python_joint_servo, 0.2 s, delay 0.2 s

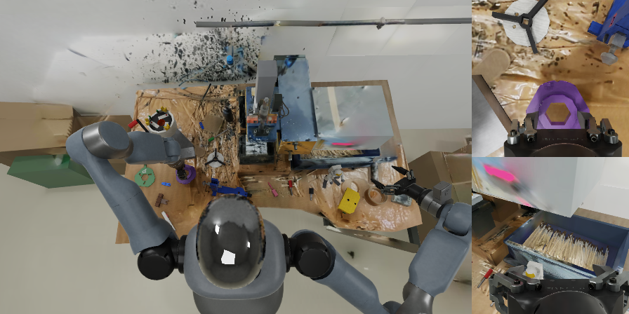R joints -120 39 108 93 37 -24 -76, 294 -572 282, 70 40 -60, 49 -87 -2, 103. L joints 113 66 -38 -111 -82 18 15, 379 243 51, 1 -2 -100, -98 -19 -1, 60. Camera -16 -15 1283, 36 1 -93, -1 -100 -1
right.servo_j([-2.090, 0.682, 1.882, 1.624, 0.644, -0.421, -1.334])
right.gripper.move(0.103)
left.servo_j([1.967, 1.156, -0.670, -1.937, -1.439, 0.323, 0.266])
left.gripper.move(0.060)

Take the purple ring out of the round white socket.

left.servo_j([1.996, 1.159, -0.678, -1.927, -1.440, 0.319, 0.249])
left.gripper.move(0.043)
